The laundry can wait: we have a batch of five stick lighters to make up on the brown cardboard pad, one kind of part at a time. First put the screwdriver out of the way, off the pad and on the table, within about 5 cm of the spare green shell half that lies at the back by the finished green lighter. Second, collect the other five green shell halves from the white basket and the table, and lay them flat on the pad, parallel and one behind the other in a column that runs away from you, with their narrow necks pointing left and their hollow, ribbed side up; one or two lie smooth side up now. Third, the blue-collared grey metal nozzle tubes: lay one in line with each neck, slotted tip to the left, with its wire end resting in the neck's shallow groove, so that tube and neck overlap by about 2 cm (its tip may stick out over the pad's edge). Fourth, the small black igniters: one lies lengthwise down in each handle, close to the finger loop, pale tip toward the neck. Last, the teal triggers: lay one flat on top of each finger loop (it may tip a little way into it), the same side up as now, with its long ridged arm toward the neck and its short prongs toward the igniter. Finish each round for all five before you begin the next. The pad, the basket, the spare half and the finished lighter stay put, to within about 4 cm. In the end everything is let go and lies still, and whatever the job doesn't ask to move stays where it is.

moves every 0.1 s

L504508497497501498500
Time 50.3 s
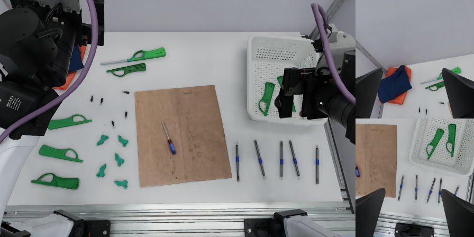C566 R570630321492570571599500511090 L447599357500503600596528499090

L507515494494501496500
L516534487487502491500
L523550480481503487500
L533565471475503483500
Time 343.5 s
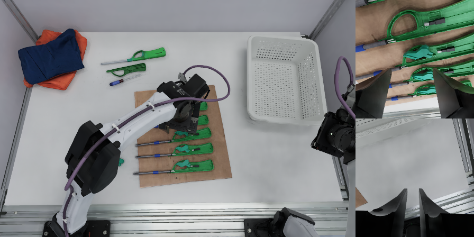C566 R603674308519587545592500461019 L502707327506598518597498475061

L457480482497552508500
L453484479496558508492
L454486479495561507492
L455488480495563504488
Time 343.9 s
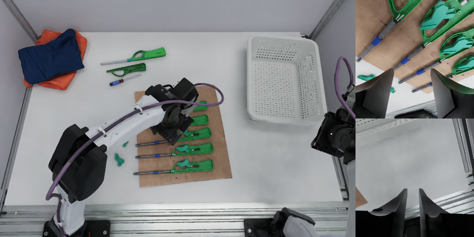C566 R603674308519587545592500461019 L491705322505599510577503436054

L455489481495563502493
L456490481495563500490
L458490483496562497494
L459491482496561495492
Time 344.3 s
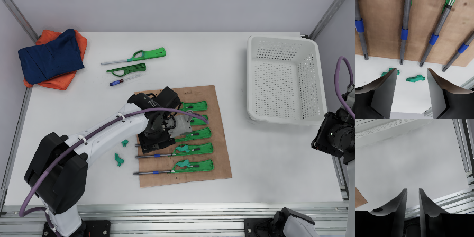C566 R603674308519587545592500461019 L474706314505600498522497403042

L461492482496559493495
L462494483496557491500
L464495483496555490500
L466498482496551489500
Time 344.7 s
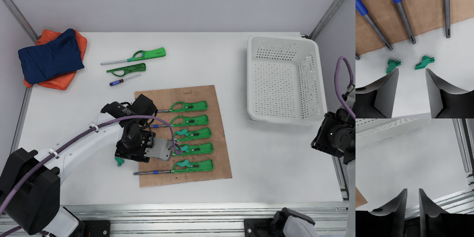C566 R603674308519587545592500461019 L461705310508599491472494404038

L470499483497546488500
L476503484497539489500
L482505486497533489500
L493509490497523492500
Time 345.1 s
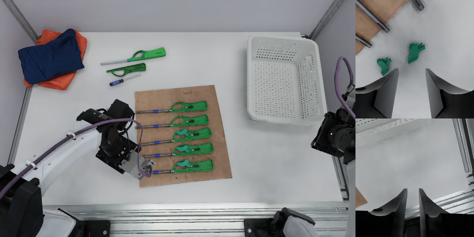C566 R603674308519587545592500461019 L452708307512598486441496419038

L500511494497515494500
L505506497498509495500
L506503497498505496500
L504502494497503497500
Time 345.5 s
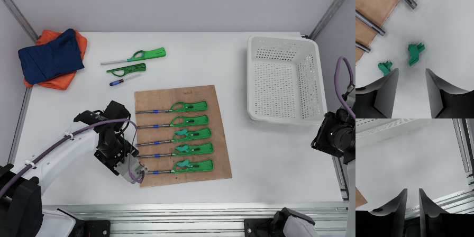C566 R603674308519587545592500461019 L452709308514598486433499426038

L503502492496501498500
L502502492495500498500
L502502491495500498500
L501502492496500499500
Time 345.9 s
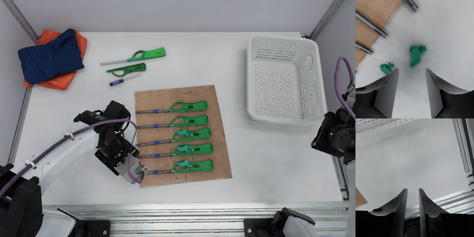C566 R603674308519587545592500461019 L453709308516598486432500426038

L500502493496500500500
L498502494497500501500
L498501495
L498500497
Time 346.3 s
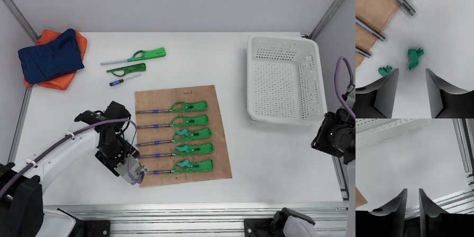C566 R603674308519587545592500461019 L453710306516597483432498426038

L499500498
hold
hold
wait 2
L499508500
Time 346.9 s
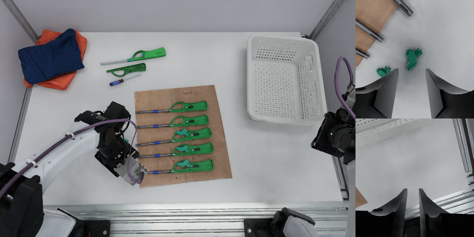C566 R603674308519587545592500461019 L453710306516597482432498426038

L499517499
L500519500
L502517505
L504510510504500498500
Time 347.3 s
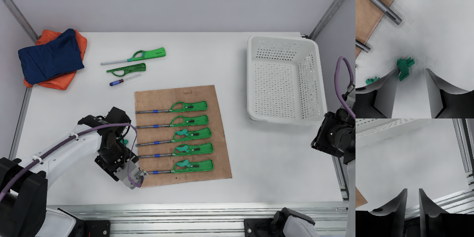C566 R603674308519587545592500461019 L451715303515597479432494427038

L505507511504500498500
L504504510503501498500
L504504508503501499500
L504502507503501499500
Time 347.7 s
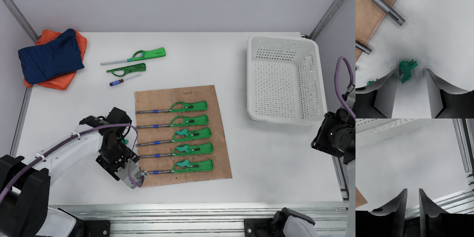C566 R603674308519587545592500461019 L452716304515597480432495427038

L503501507503500499500
L503501507
L502501506
L502501505
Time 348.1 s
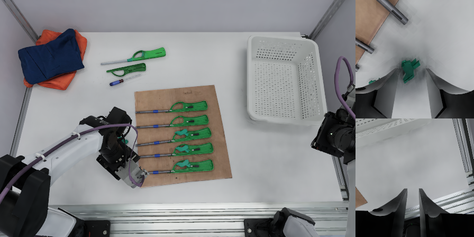C566 R603674308519587545592500461019 L452717305515597481432497427038

L501500504
L500500502
hold
hold
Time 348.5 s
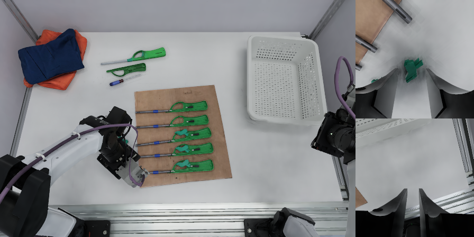C566 R603674308519587545592500461019 L453717306516597483432498427038

hold
hold
L499500500500500500471
L499500500500500500471
L500500500500500500480
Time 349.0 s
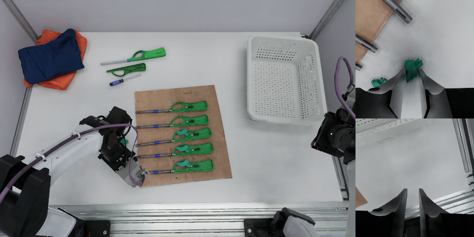C566 R603674308519587545592500461019 L453717306516597483432498427016

L500500500500500500493
L500500500500500500493
L500500500500500500493
L500492500
L500485499
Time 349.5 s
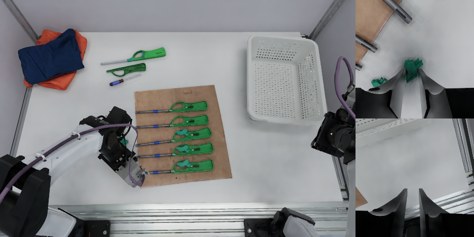C566 R603674308519587545592500461019 L452717305516597482432498427016

L509468505500497501490
L518451512501494501490
L538451528504485500490
L552463532503477501490
